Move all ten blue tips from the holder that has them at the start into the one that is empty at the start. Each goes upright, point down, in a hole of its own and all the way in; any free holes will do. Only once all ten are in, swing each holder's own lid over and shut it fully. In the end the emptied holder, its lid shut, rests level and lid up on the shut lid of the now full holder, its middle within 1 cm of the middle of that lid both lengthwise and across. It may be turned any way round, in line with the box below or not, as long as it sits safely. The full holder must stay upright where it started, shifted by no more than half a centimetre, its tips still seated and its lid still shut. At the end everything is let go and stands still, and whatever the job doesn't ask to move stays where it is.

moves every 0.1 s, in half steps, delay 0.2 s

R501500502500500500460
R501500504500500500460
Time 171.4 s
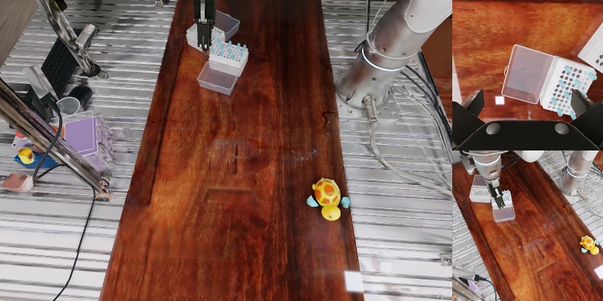C563 R486633402501600501493502400096e591480399

R502500506500500500460
R503498507500500500460
R503498507500500500460
R503498507500500500463
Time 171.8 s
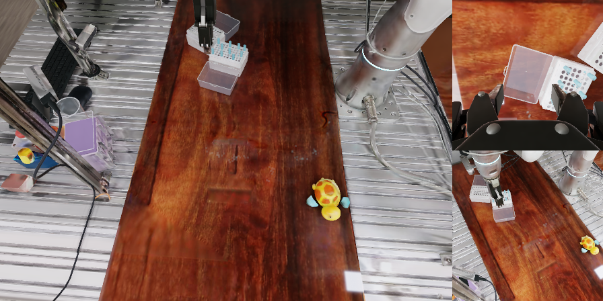C563 R486633402501600501493502400053e591480399

R503500507500502500481
R503500507
R502500506
R501500504
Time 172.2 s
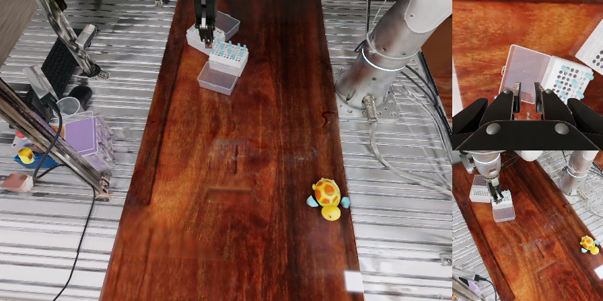C563 R486633404501600502493502400016e591480399

hold
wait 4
R501502504500496500500e500500500
R502508516500490500500e497500503
R504516531500482500500e491502506
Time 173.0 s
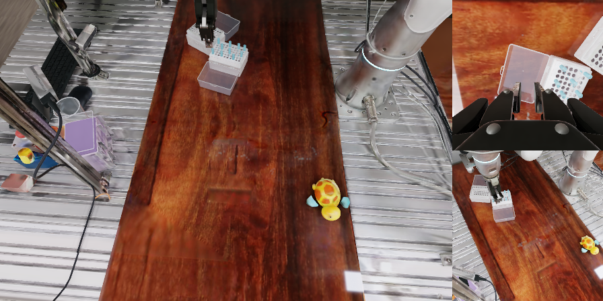C563 R486633404501600501493502400016e591480400

R509526544499472498500e486504508
R515534552499466498500e483504511
R516538562499464498500e482506514
R522540565499462498500e481506516
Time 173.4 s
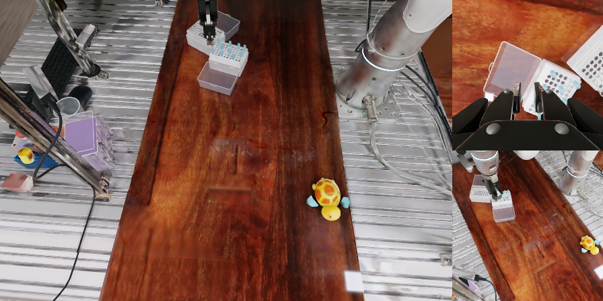C563 R487635411500600501511501401016e590480401

R523542562499462498500e481506518
R526540559499462498500e484506519
R525538552499466498500e486506519
R523532542500472500500e489506515
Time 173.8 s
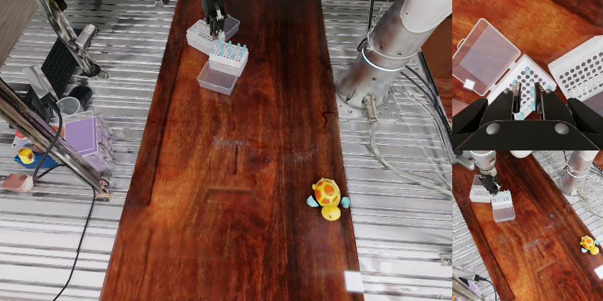C563 R490643425499600500543501410016e587481404

R519524531500478500500e492504512
R516518517499486498500e495504509
R509510505e495502504
R502504499
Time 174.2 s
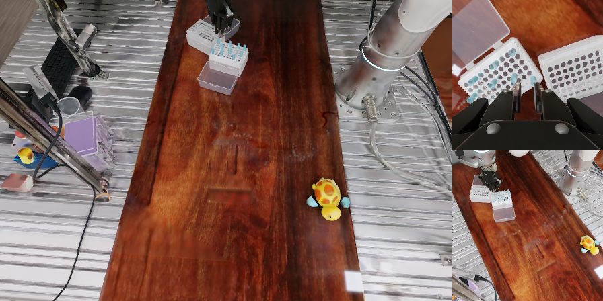C563 R494647433499600500557501418016e585482407

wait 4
R497504499
R498506501
R495510504
R492512507
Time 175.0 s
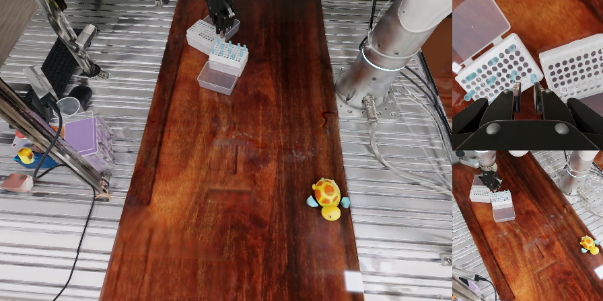C563 R494648432500600500557500418016e584483407

R495516509
R495518509
R498522505
R499524503
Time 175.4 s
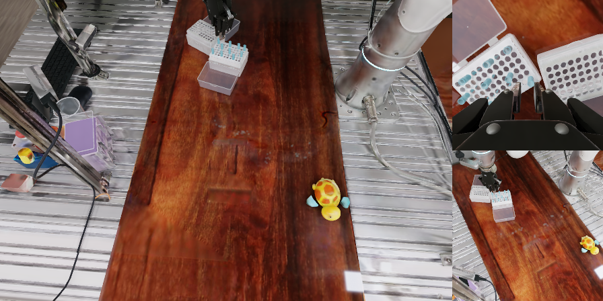C563 R493651434499600500558500418016e581484408

R503522501
R502522499
R502516499
R502512499
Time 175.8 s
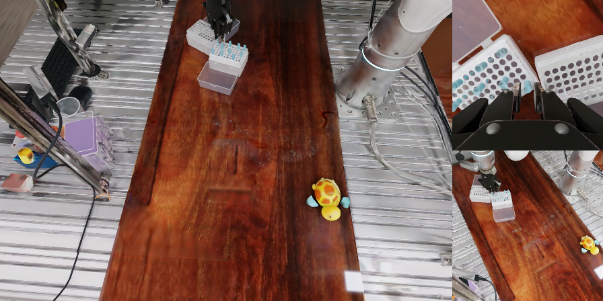C563 R492655434499600500558501418016e578485409

R502506499500500500484
R501502497500500500484
R501500497500500500486
R501500497500500500492
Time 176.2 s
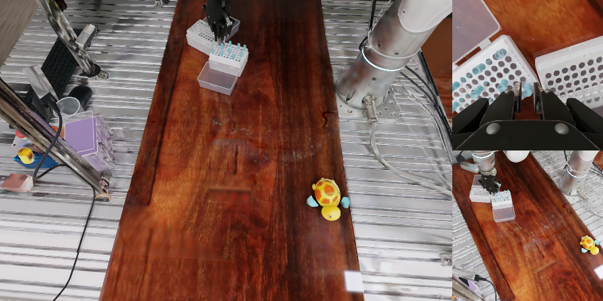C563 R492656434499600500558500418009e577485409

R499498498500500500491
R497496499500500500491
R497490499
R497484499
R493476499
R491470499
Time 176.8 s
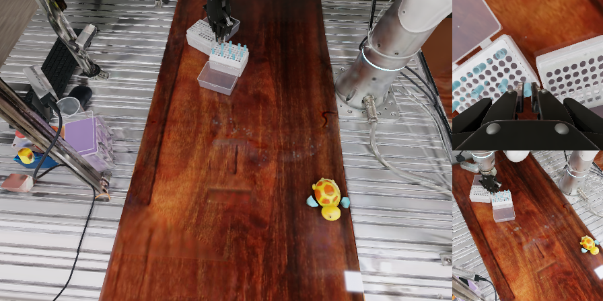C563 R493655434500600500557500418009e578485409

R492466501
R492464501
R494464500
R494464500
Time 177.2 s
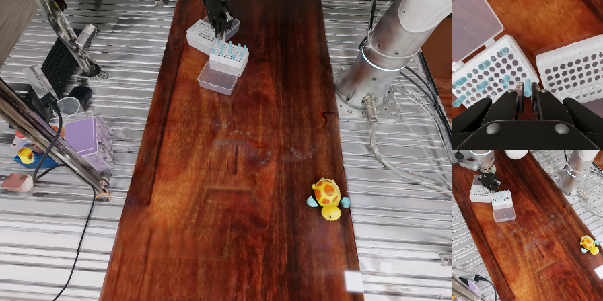C563 R493650434500600500558500418009e581483408

R494466500
R494466500
R496470501
R498474501
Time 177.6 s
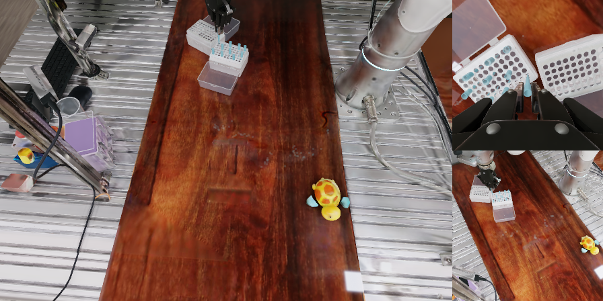C563 R493645434500600500558500418009e586482407

R498484501
R498492501
hold
hold
